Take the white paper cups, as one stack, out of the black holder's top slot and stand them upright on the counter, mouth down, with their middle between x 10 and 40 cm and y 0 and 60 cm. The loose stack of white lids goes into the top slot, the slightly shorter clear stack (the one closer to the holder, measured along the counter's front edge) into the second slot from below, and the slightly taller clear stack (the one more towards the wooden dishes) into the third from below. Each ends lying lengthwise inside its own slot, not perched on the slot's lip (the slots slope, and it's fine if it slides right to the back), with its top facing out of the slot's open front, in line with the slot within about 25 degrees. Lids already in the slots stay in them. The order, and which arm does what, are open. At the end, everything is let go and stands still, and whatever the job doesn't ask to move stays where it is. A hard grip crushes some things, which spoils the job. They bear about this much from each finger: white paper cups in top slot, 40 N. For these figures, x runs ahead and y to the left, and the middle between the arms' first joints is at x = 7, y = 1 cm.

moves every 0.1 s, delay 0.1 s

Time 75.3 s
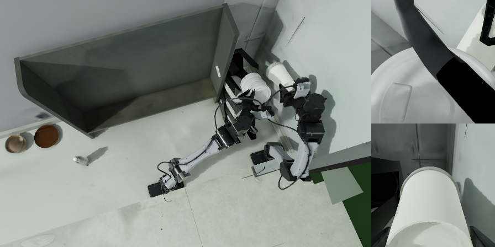C574 R609759368477531592597500524060 L576753354549495587563571469086

L496508508
L497513508
L496511507
L495509507
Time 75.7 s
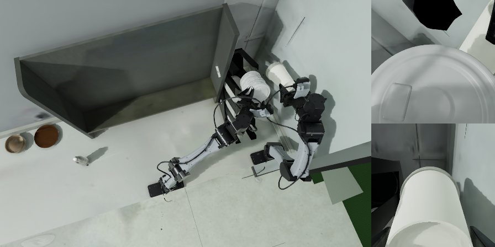C574 R609759368477531592597500524060 L576754357549494587563571470086

L494505504
L494501501
L494500500
L493498500
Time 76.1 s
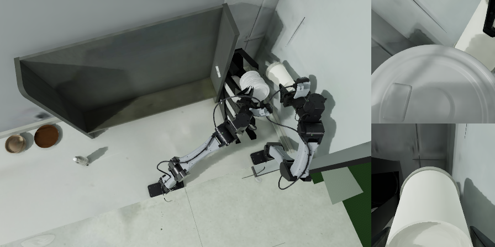C574 R609759368477531592597500524060 L576756358549495587563572469086

L493498500
L493498500
L493498500
L493498500
L493497499
L493493497
